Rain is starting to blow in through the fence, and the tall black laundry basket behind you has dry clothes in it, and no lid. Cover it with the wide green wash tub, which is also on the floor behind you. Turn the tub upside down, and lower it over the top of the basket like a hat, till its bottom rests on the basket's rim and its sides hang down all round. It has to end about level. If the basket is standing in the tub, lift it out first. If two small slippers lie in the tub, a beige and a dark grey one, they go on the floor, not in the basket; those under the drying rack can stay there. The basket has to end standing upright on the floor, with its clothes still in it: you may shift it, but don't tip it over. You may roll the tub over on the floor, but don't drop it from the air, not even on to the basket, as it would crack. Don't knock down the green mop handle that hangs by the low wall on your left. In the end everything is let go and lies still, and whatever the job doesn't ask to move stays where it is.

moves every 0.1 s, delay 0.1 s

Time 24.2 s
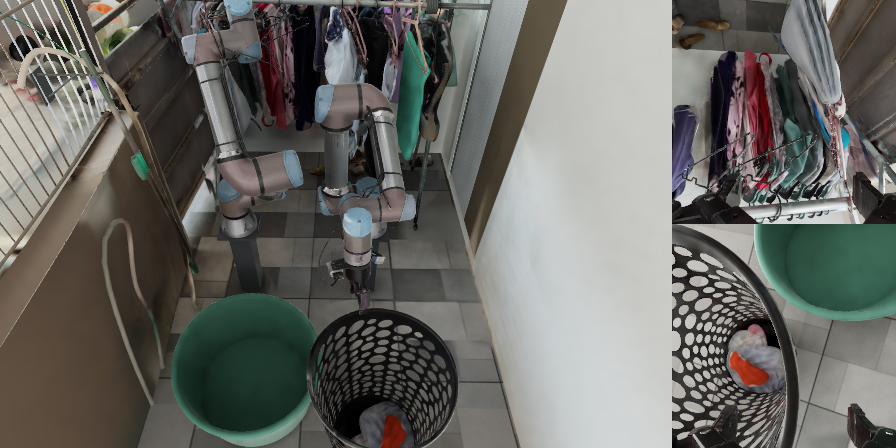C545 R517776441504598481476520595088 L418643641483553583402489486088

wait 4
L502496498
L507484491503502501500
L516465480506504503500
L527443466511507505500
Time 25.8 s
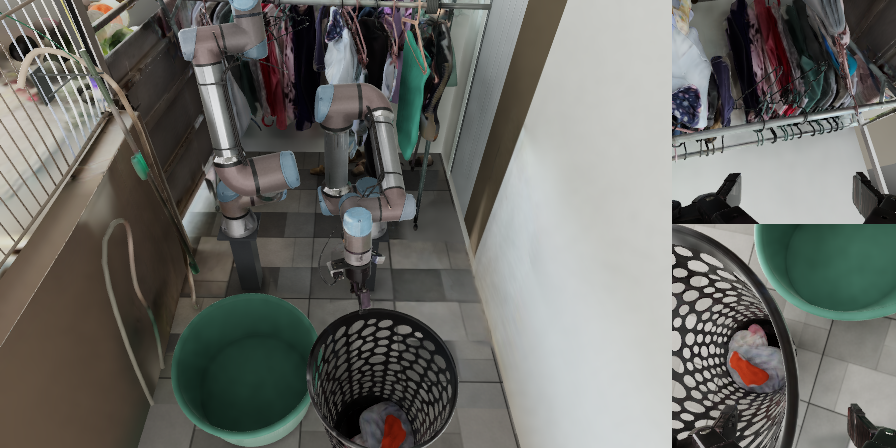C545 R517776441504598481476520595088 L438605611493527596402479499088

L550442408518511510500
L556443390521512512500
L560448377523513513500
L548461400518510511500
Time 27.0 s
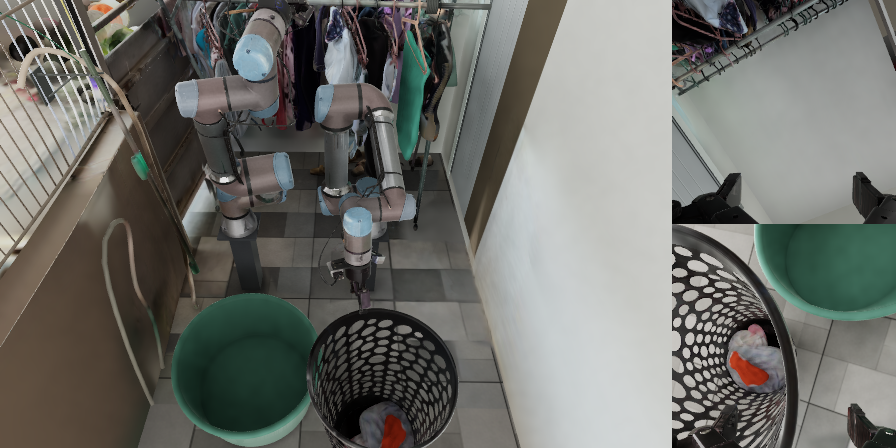C545 R517776441504598481476520595088 L474578531520478596414450507088

L516503456508504505500
L509502475504502503500
L504501488
L502501493
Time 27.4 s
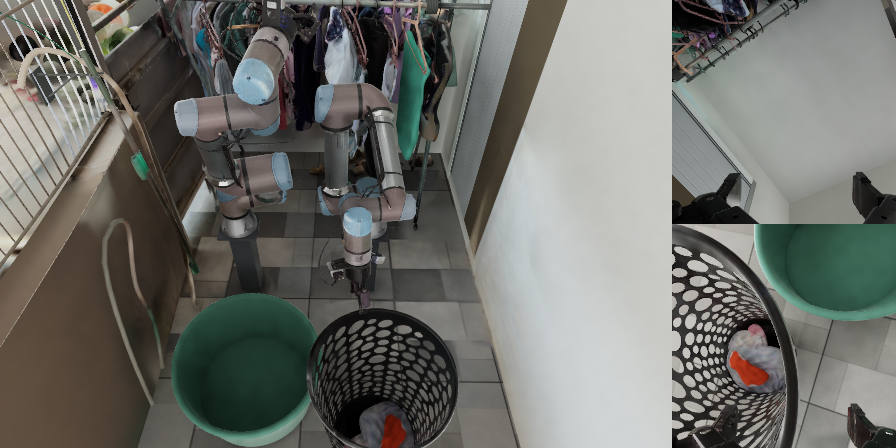C545 R517776441504598481476520595088 L478578521524474594416446506088

L501500498
hold
hold
hold
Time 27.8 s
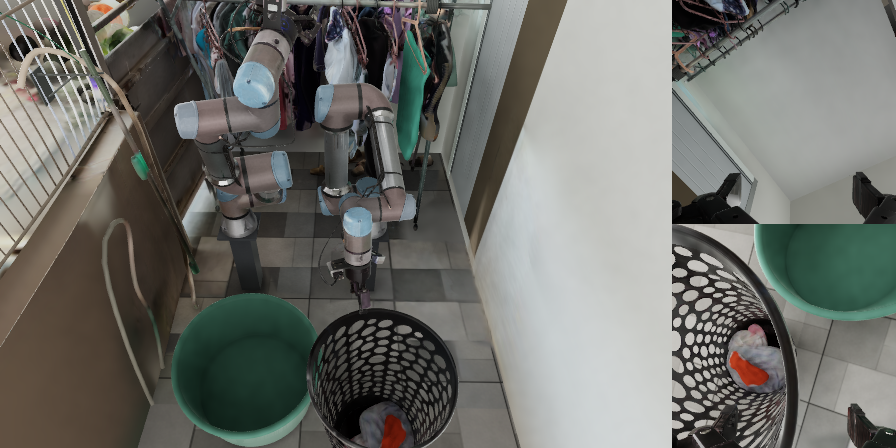C545 R517776441504598481476520595088 L478579520524473593416446506088

hold
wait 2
L502498496502501501500
L509492483507503505500
L519484463514506510500
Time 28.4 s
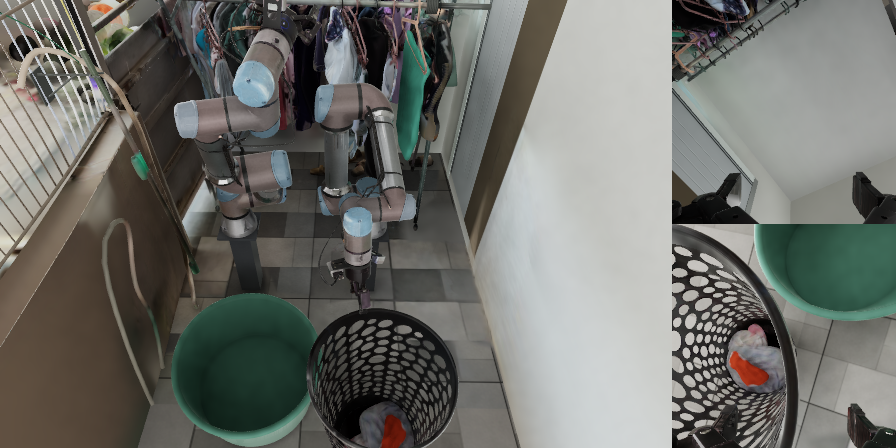C545 R517776441504598481476520595088 L478578520524473593416445506088

L531478435524509517500
L542476408533512524500
L551480384542514531500
L541487403535511526500
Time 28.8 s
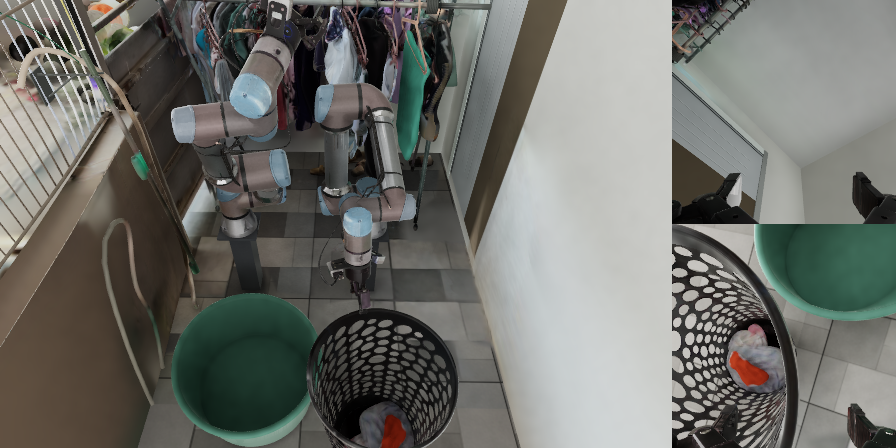C545 R517776441504598481476520595088 L485573507535461585424435501088

L544500386541511530500
L545519372548510534500
L536521393540508528500
L537541381547508532500
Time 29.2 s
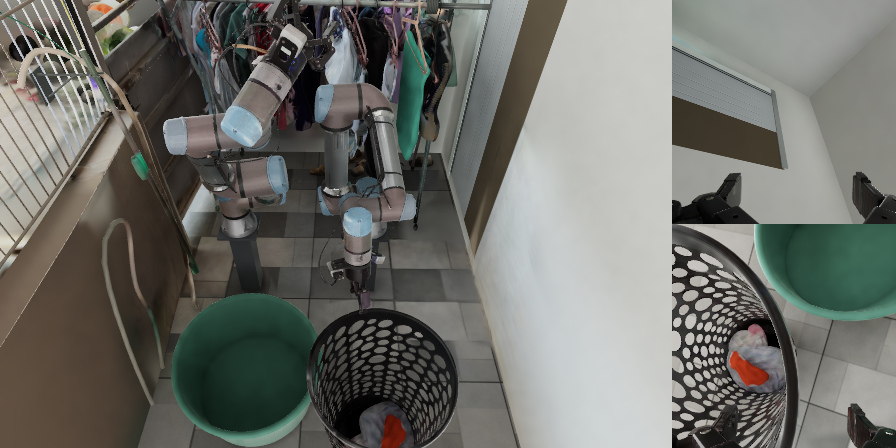C545 R517776441504598481476520595088 L495572480554446565442421483088

L534565374553506535500
L526559399544504528500
L524582395550503531500
L519603400555501532500
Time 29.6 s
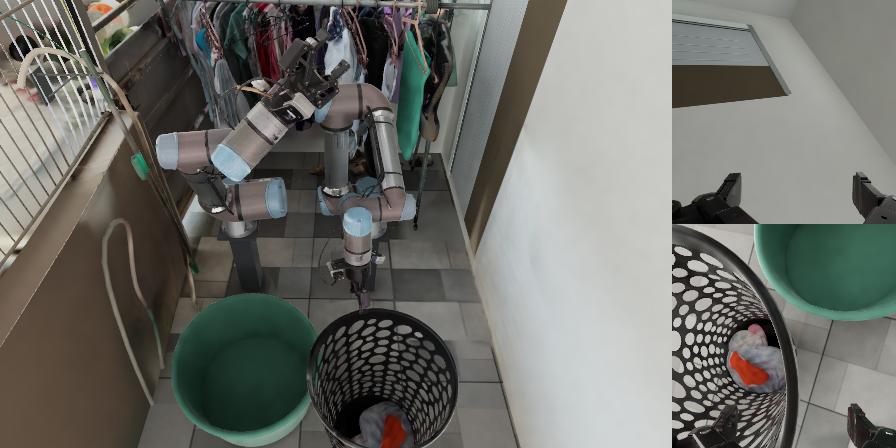C545 R517776441504598481476520595088 L503583452572442539461420453088

L513587423544501525500
L509605429549499526500
L505615440550498525500
L502594456540498519500
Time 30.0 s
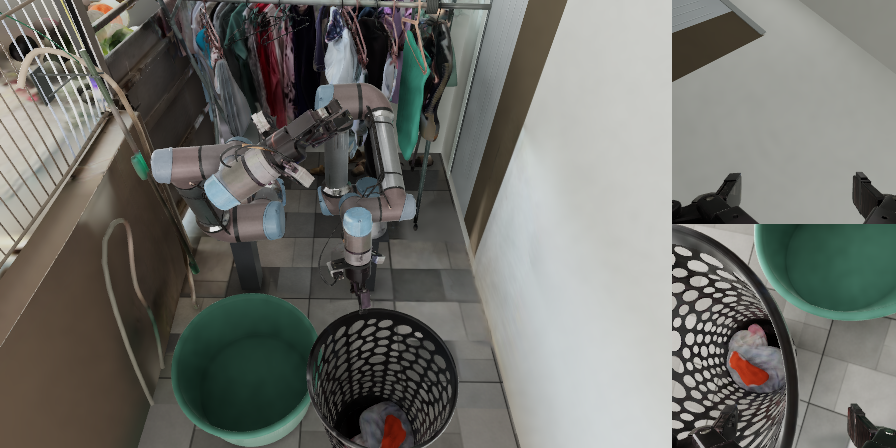C545 R517776441504598481476520595088 L507605432585450516477439424088

L500600465541497519500
L498597475539497517500
L496591482536497515500
L496575489529497512500
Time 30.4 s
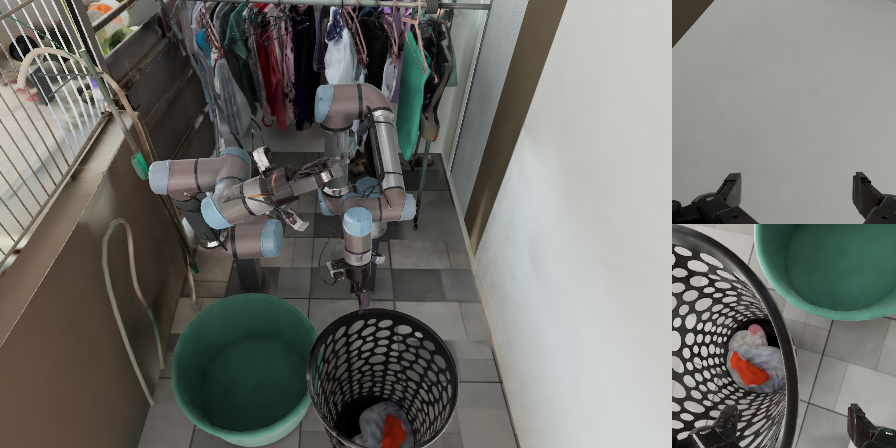C545 R517776441504598481476520595088 L507628422592461502487466407088

L497552494520498508500
L498532496512499505500
L499518498506499503500
L500510498503500501500
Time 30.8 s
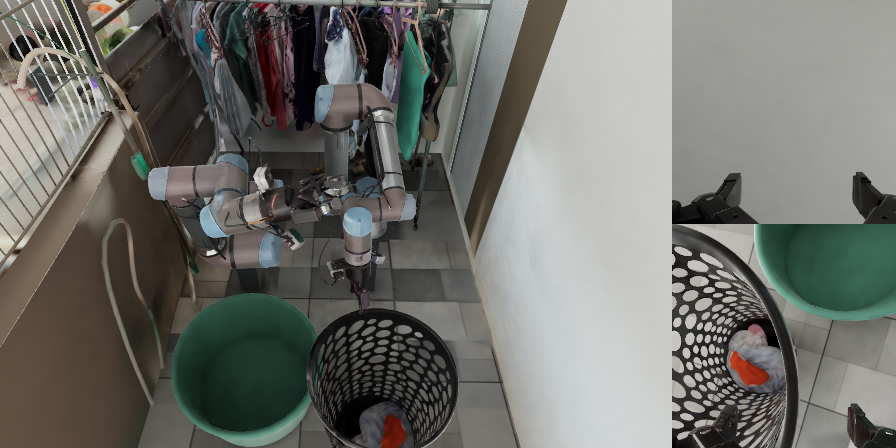C545 R517776441504598481476520595088 L506642420595469496491483402088

L500506498
L500504498
L500502499
hold
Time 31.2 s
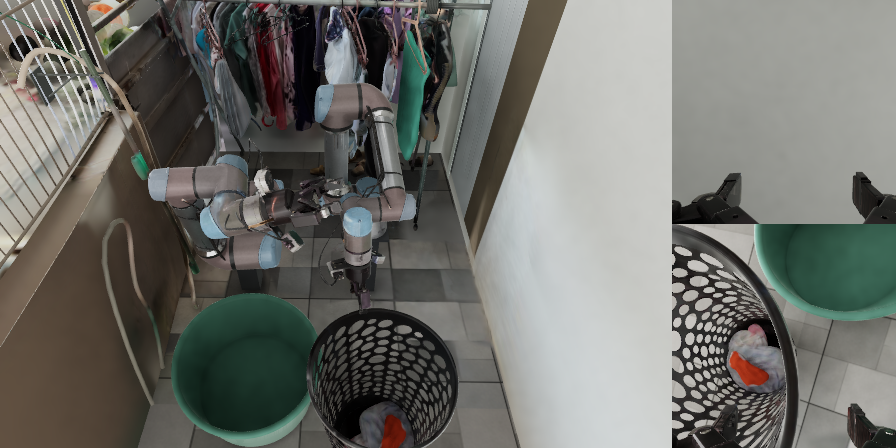C545 R517776441504598481476520595088 L506644420595470496491485402088

hold
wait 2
L499501501499499501500
L495508504498498505500
L489519508495497511500
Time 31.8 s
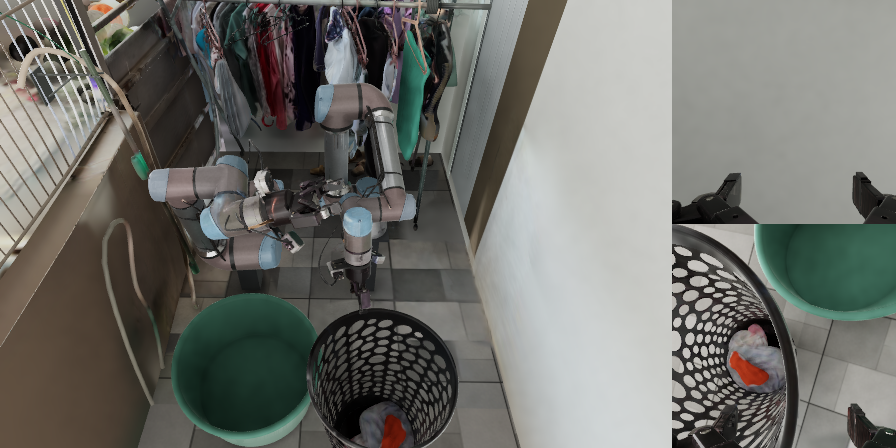C545 R517776441504598481476520595088 L506644420595469496491485402088

L481533510493497518500
L472548509491499526500
L461563502489503532500
L449575491489510538500
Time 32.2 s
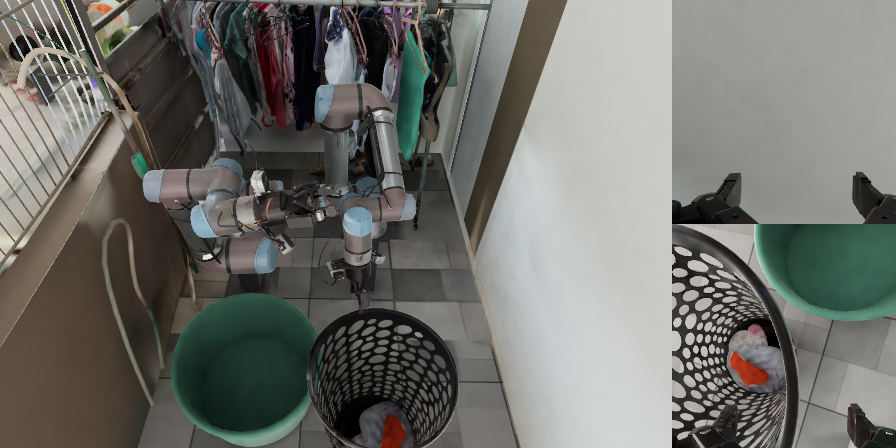C545 R517776441504598481476520595088 L501653423599485500497478403088

L435582477489518541500
L421581463489527542500
L409574451489536539500
L400561444489542534500
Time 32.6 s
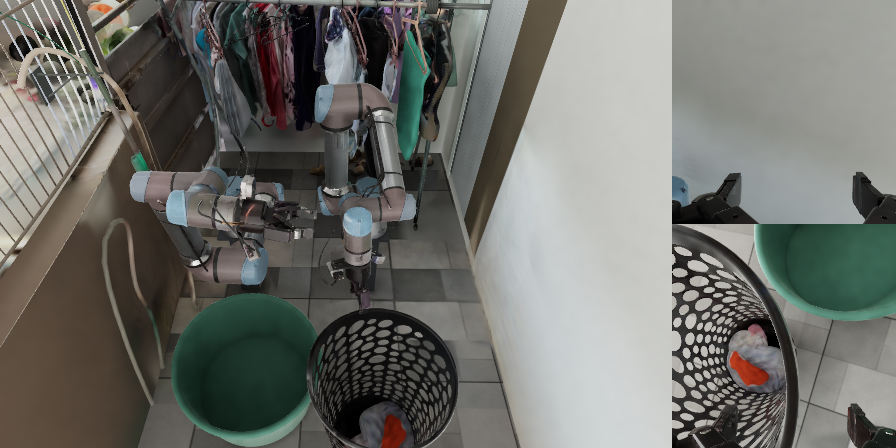C545 R517776441504598481476520595088 L489670419598515489494468405088

L396546443489545527500
L399530448489544521500
L411516457489539514500
L431507469491530509500
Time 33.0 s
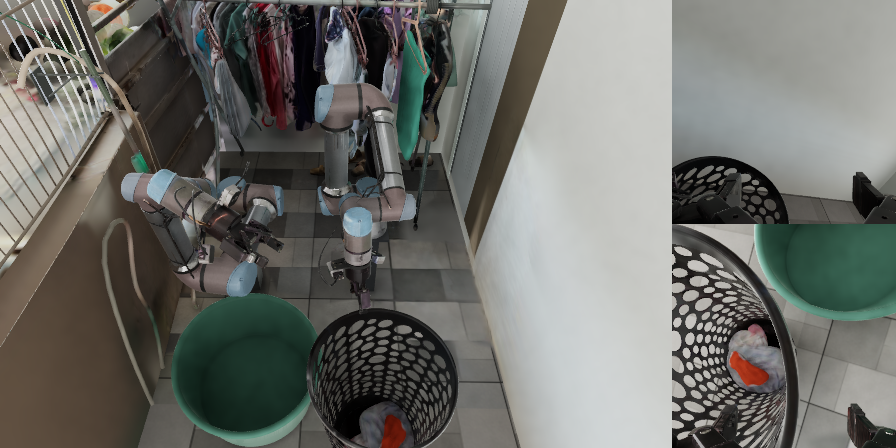C545 R517776441504598481476520595088 L462683405579537451469455416088

L454502480494520505500
L473500489496512503500
L485500494498507501500
L493500497499504501500
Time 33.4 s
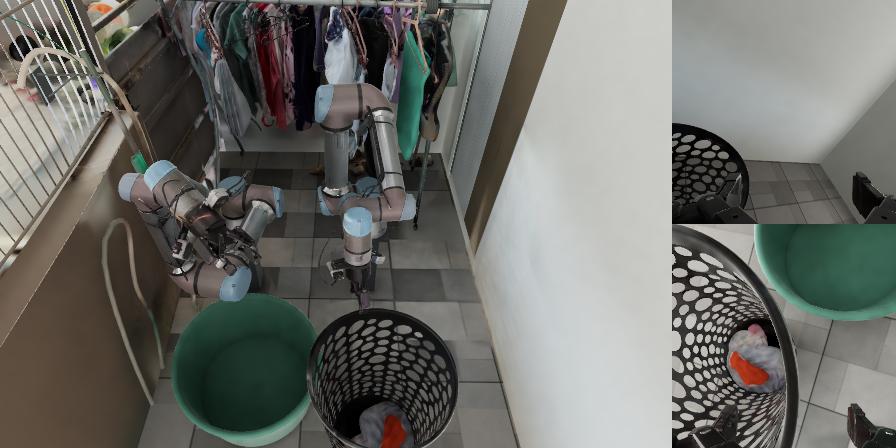C545 R517776441504598481476520595088 L452684400569537438459449424088

L496500499
L498500499
hold
hold
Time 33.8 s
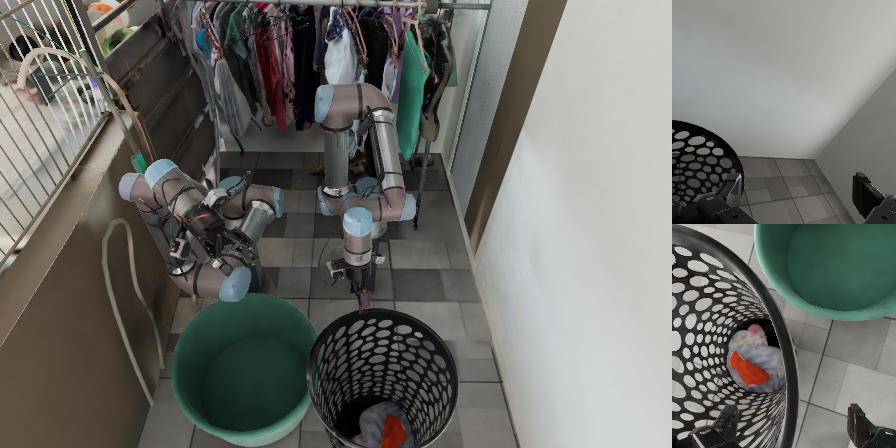C545 R517776441504598481476520595088 L451684400567537436457448426088

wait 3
L500500498
L497501490500502501500
L493501477501505504500
L488503462501508507500
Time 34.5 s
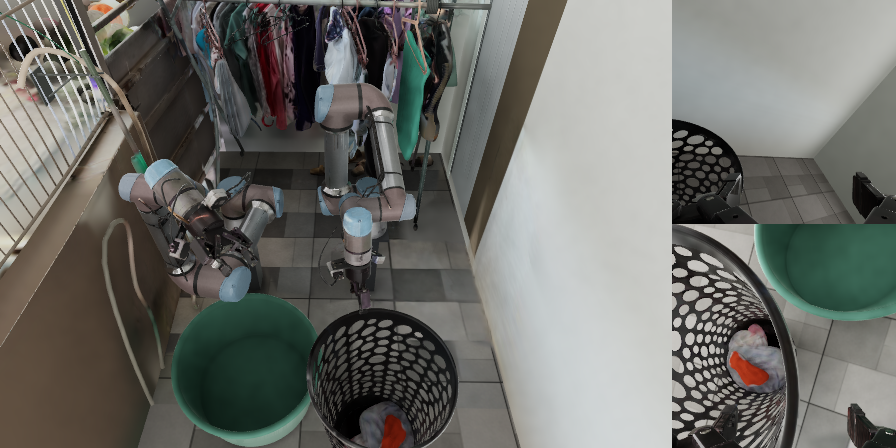C545 R517776441504598481476520595088 L450684399566537435457448426088

L483503447501512510500
L478503434501516513500
L474505422501520515500
L470505414501523517500
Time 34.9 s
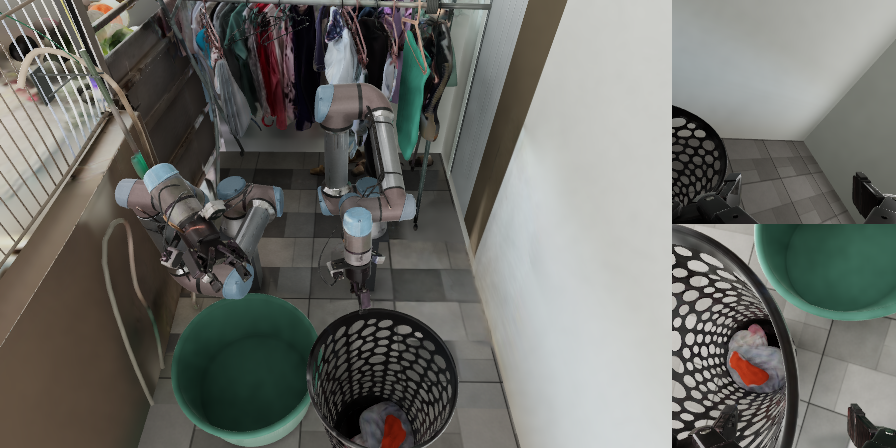C545 R517776441504598481476520595088 L446686387557543430454446430088

L467506410501526518500
L464506409500528519500
L463505411499530520500
L463505415498531520500
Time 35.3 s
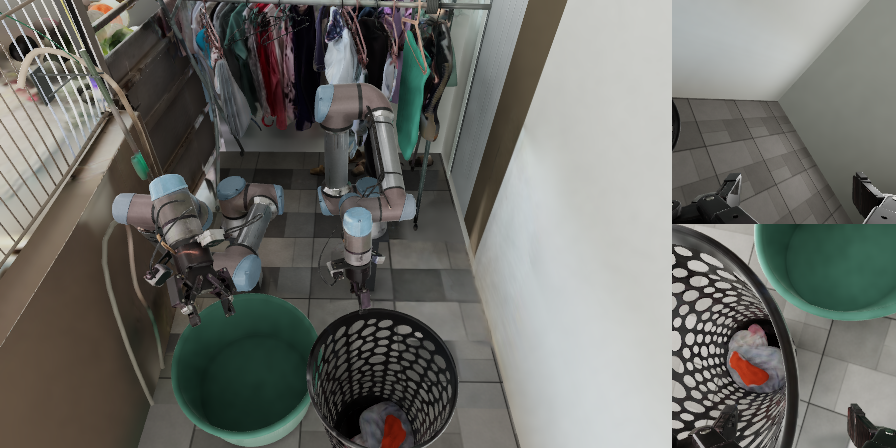C545 R517776441504598481476520595088 L437688363531551420448438441088

L464504423497531520500
L466503432496532520500
L469502443495531519500
L472501454495530517500
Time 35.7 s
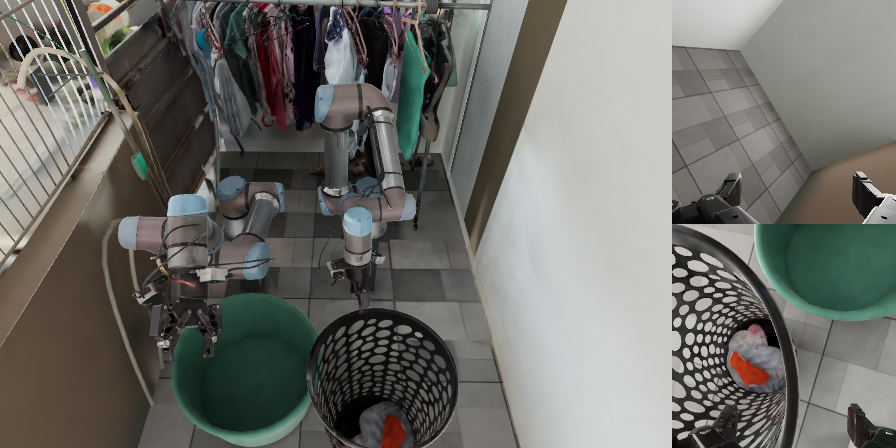C545 R517776441504598481476520595088 L429689346504553415446429454088

L476501465494529516500
L480500476494526514500
L485500485494524512500
L488499492495520510500
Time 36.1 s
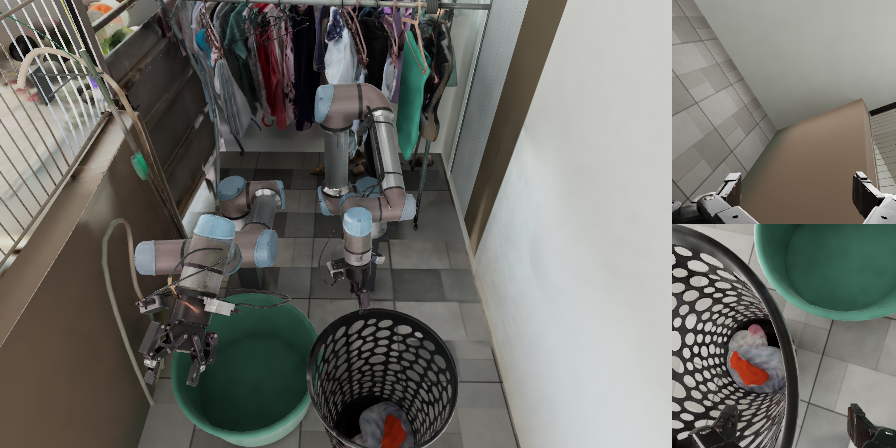C545 R517776441504598481476520595088 L422690336476548415447420470088

L492499496496516508500
L495499499497512506500
L497498500498508504500
L499498501499505502500
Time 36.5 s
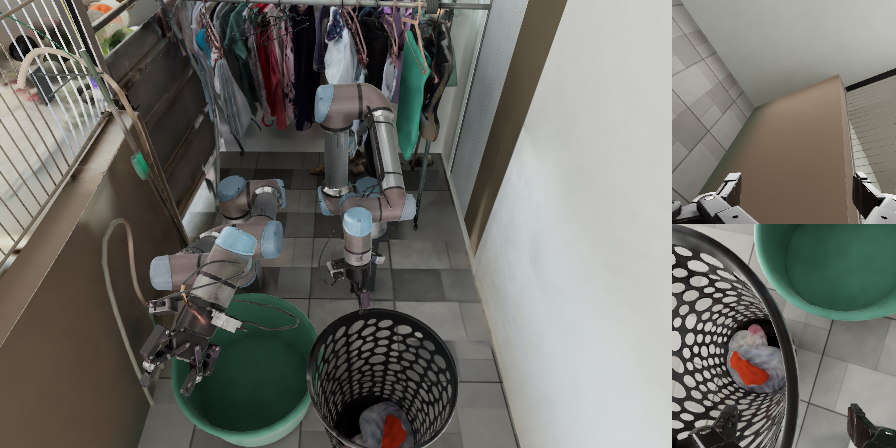C545 R517776441504598481476520595088 L420691334461542418450416480088

L499498501
L500498501
L500498501
L501498501
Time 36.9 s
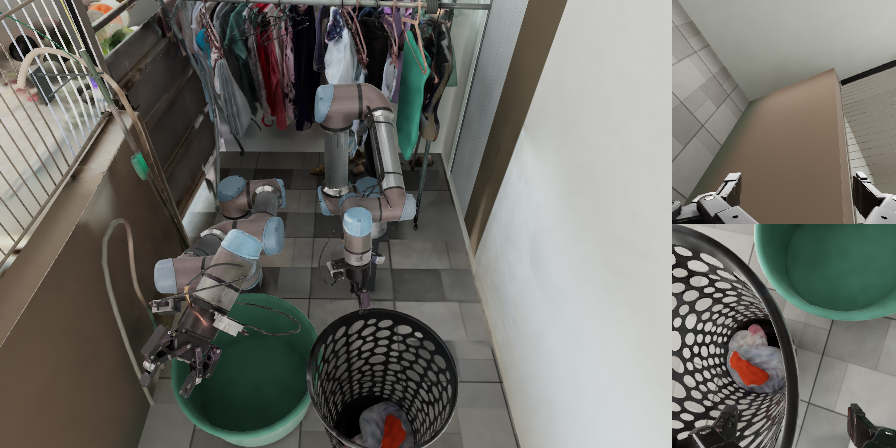C545 R517776441504598481476520595088 L419691334457541420450415482088

L501498501
hold
hold
hold
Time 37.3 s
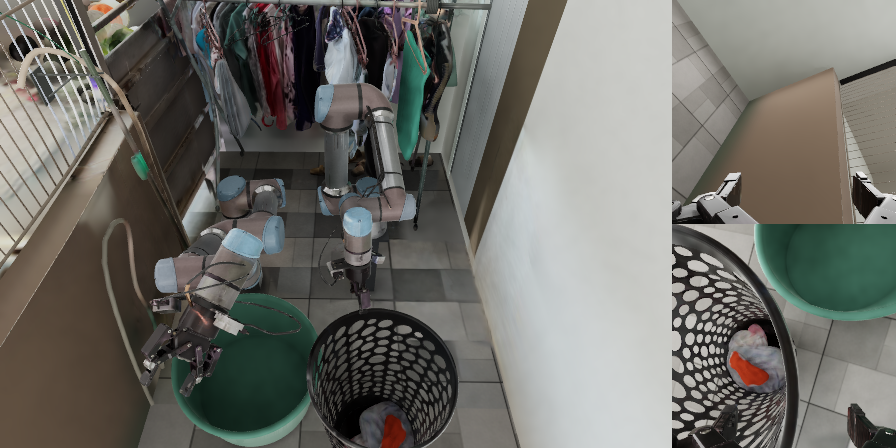C545 R517776441504598481476520595088 L420690334457541420450415483088

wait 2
L498517496503500501500
L492562487514501503500
L484630479530503506500
L484623480528504506500
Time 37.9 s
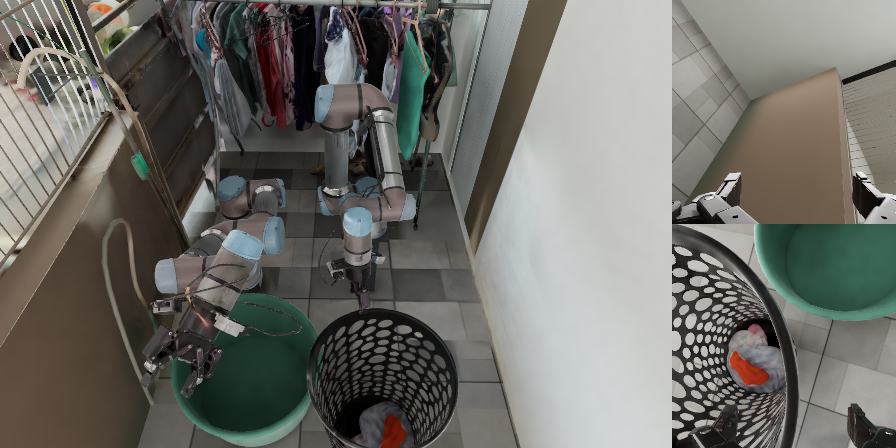C545 R517776441504598481476520595088 L419697333457545422451416478088

L485600486523503505500
L479646492534504507500
L482618496527503506500
L471687509545505510500
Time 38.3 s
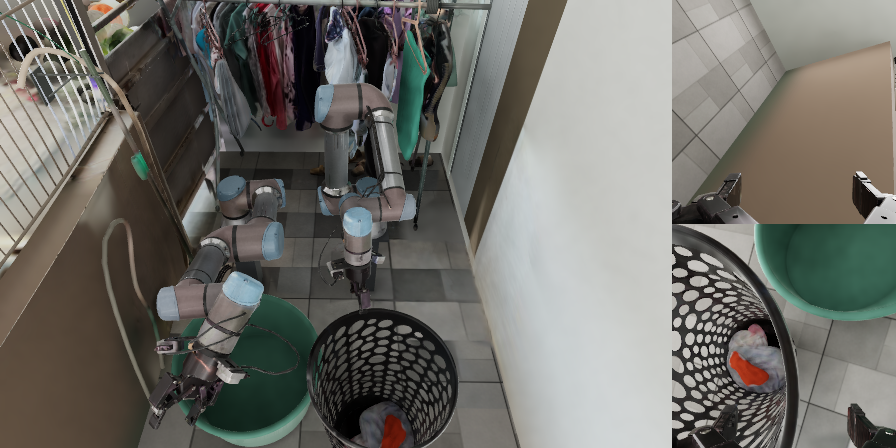C545 R517776441504598481476520595088 L415728329452561437454421459088

L475652511537504508500
L480618512529503506500
L471663534542504509500
L477630530533503507500
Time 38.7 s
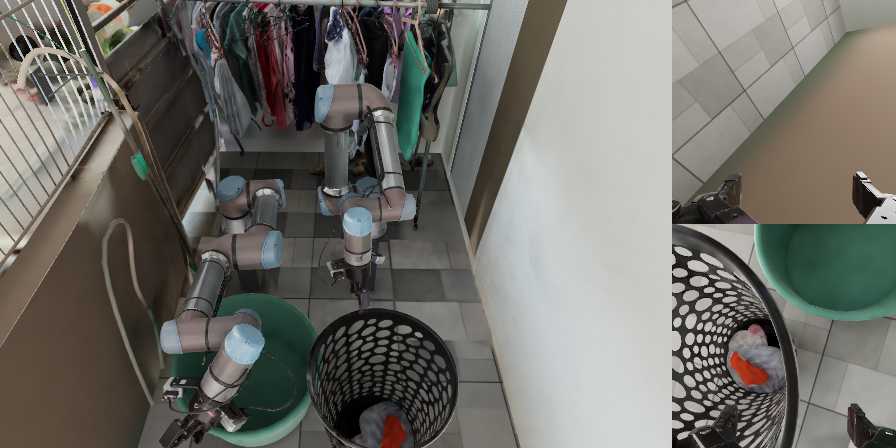C545 R517776441504598481476520595088 L411759331447572456457432440088

L481604526527502506500
L471648554541502509500
L477617546533501507500
L480594539527501506500
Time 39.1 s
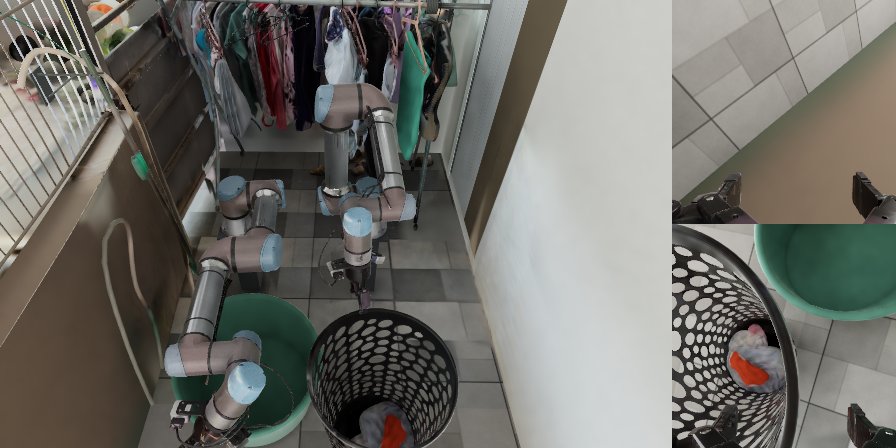C545 R517776441504598481476520595088 L405794341441579482459452422088

L472629568540501508500
L477602557532501506500
L469635589545500509500
L475604573536500507500
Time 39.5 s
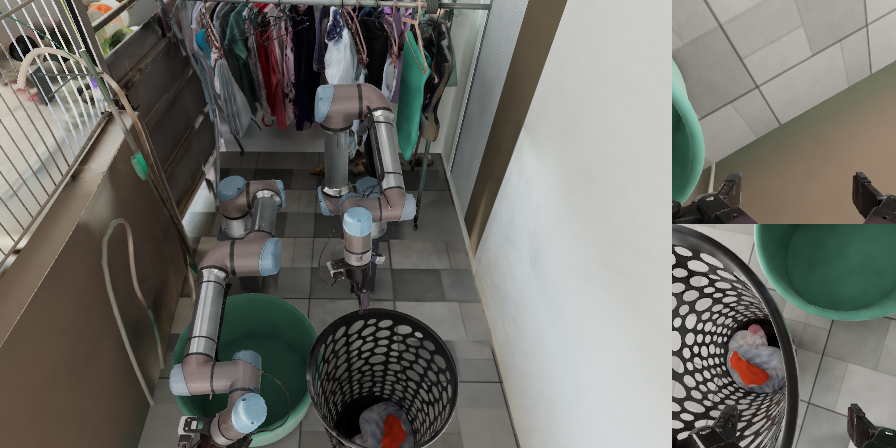C545 R517776441504598481476520595088 L399820354437578505461473412088

L471614593543499508500
L478583572533500506500
L477581579534499506500
L481564567529499505500
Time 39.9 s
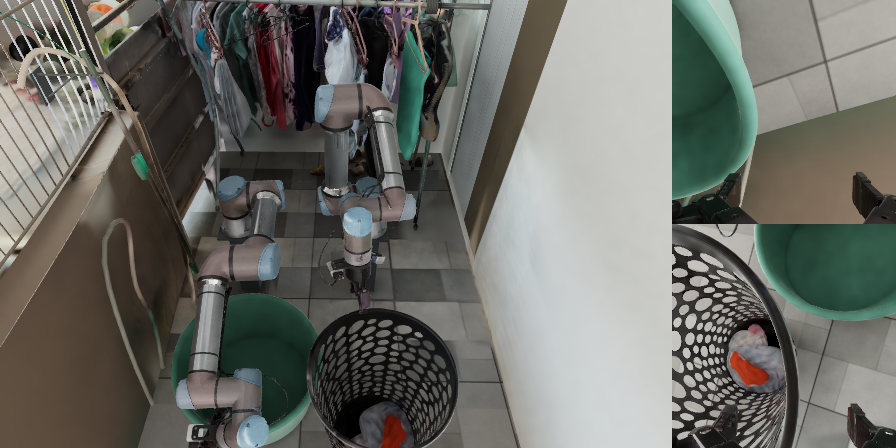C545 R517776441504598481476520595088 L394842372433570526462497408088

L486547550521499503500
L490530533514500502500
L494518519508500501500
L496510510504500501500
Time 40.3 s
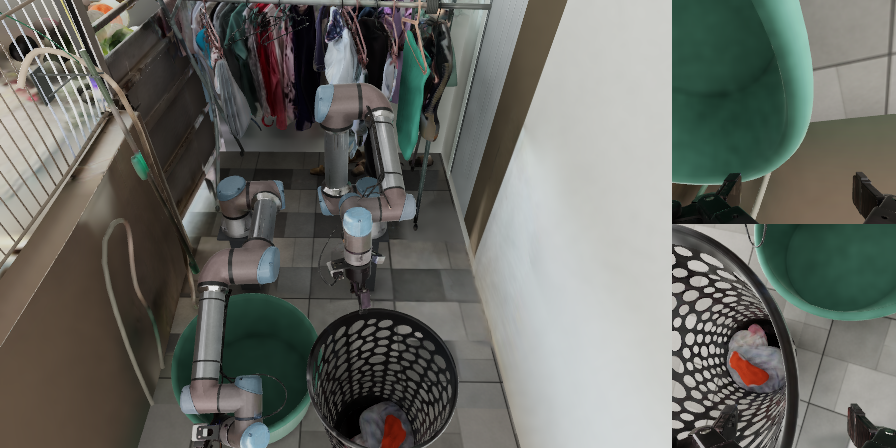C545 R517776441504598481476520595088 L391854385431562538462514409088

L497506506
L498505503
L498503502
L499502501
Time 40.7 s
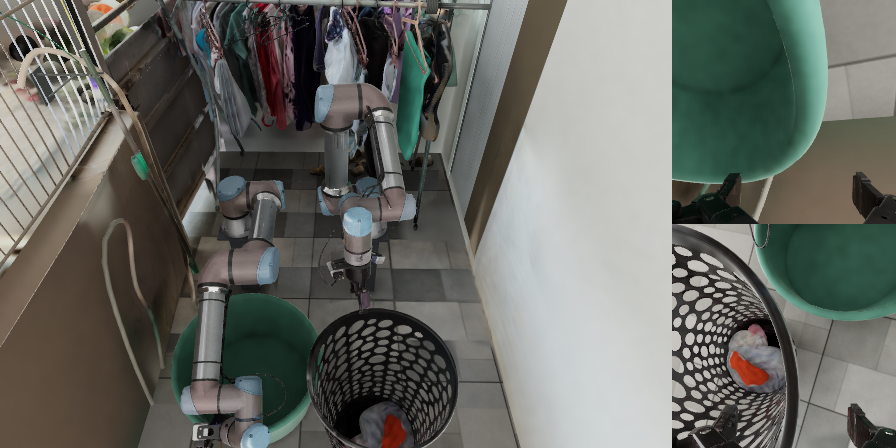C545 R517776441504598481476520595088 L390856386431561539462516409088

hold
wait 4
R498500502502499502500
R494497510505498508500
R488492521509496516500
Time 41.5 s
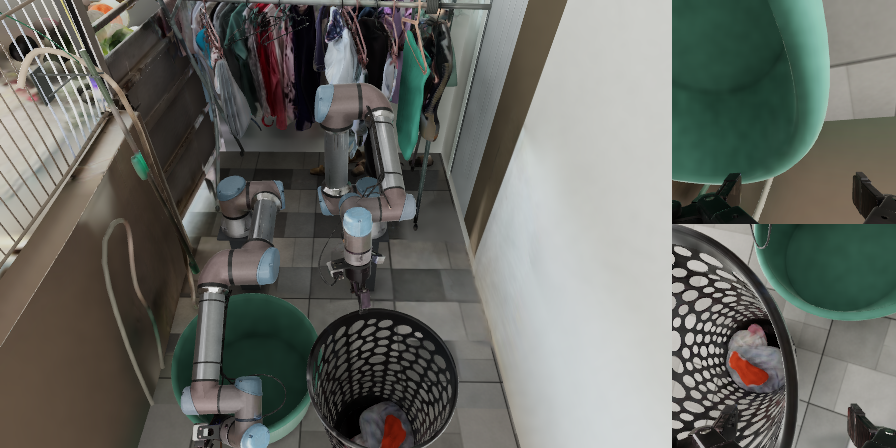C545 R517776442503598482476519595088 L390856387431560539462516409088

R481484533512494525500
R473474542515491532500
R468464546516489537500
R465456545515487538500
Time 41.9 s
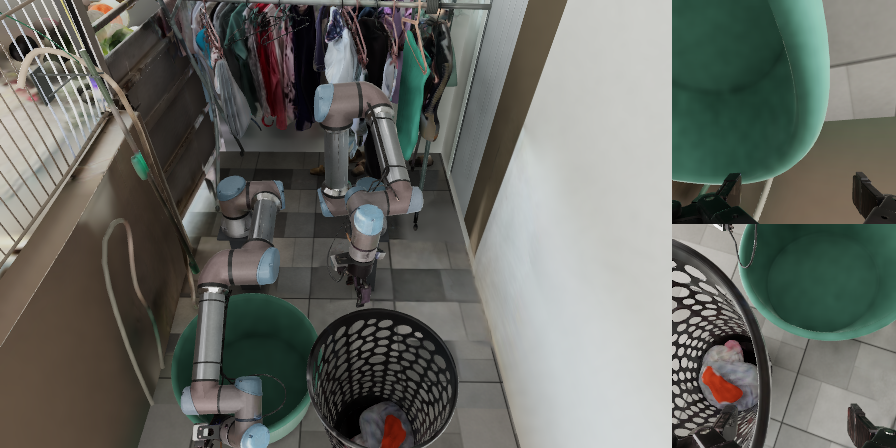C545 R513773449487599491470505595088 L390856387431560539462516409088

R467453538513487535500
R474459528510489528500
R482470518507492519500
R490481510504495511500
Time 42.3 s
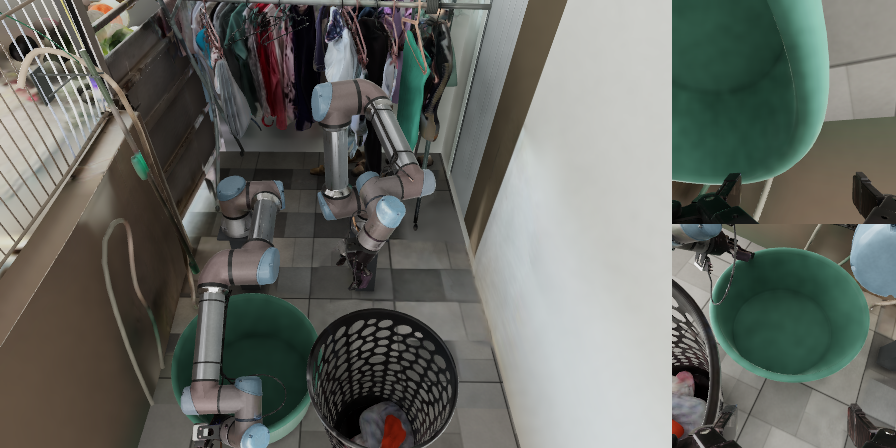C545 R505763458460592499462484591088 L390856387431560539462516409088

R495490504502497506500
R498495502501499503500
R500497500
hold
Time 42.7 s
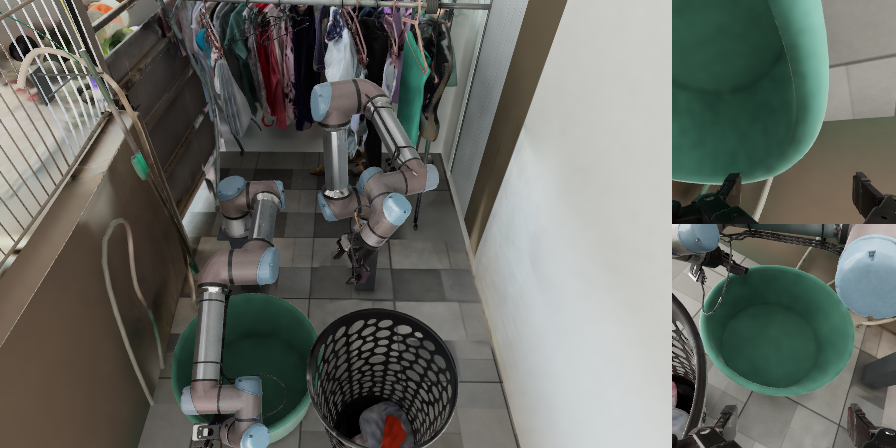C545 R503760460453588501461478589088 L390856386431560539462516409088

hold
hold
hold
hold
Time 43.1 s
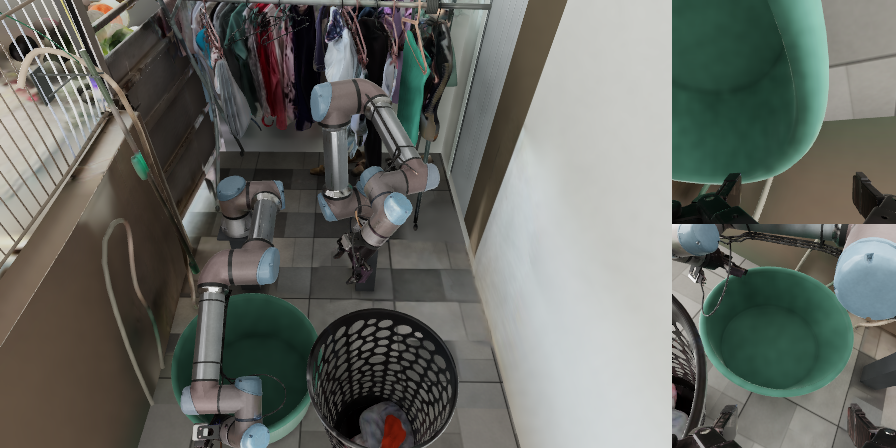C545 R503759460453588501461478589088 L390856386431560539462516409088

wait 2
R497506504502499502500
R489517514508498507500
R476532530518495516500
R460545548529491526500
R446550563541486536500
R434547573551480544500
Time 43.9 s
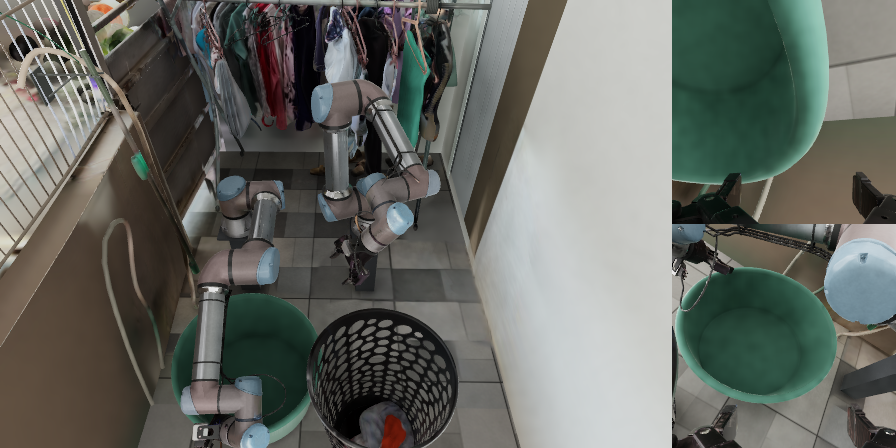C545 R497767468440579512461458582088 L390856386431560539462516409088

R428537574559473550500
R427524567565466552500
R432512554569460552500
R442504538571456548500
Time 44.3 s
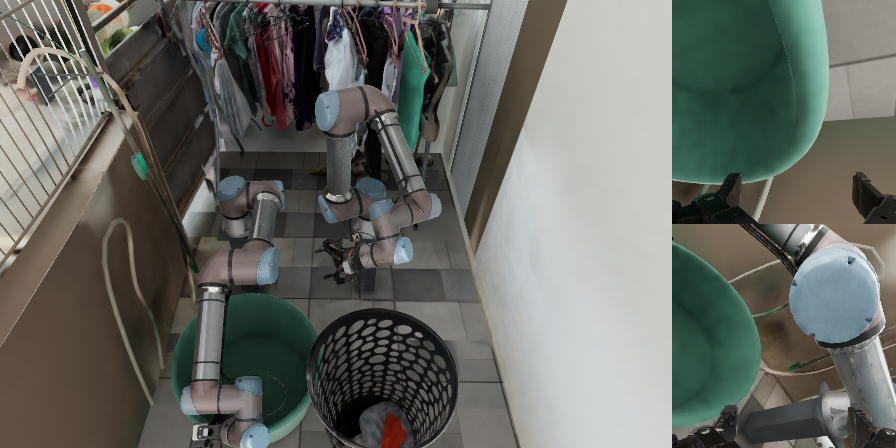C545 R482776484414544525472417548088 L390856386431560539462516409088

R453501522571456543500
R465502510568458536500
R475506502563463529500
R483508499553470522500
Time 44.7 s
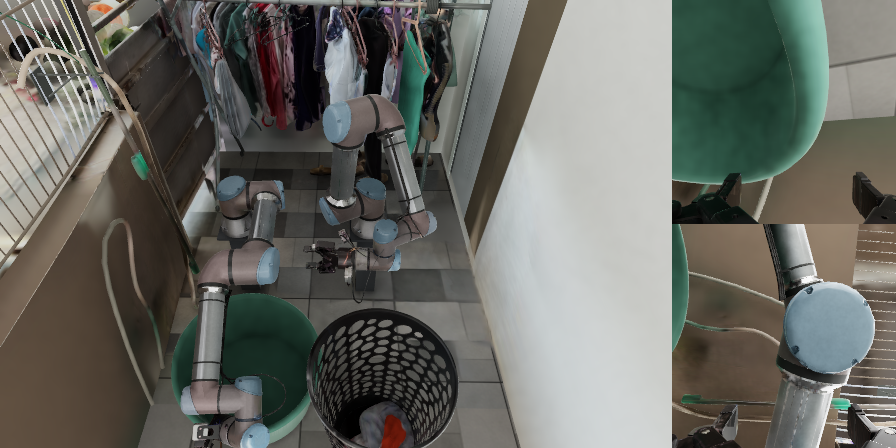C545 R469777491400499503501401487088 L390856386431560539462516409088

R490509498540478516500
R494507499527486510500
R497505500516492505500
R498503500508496503500
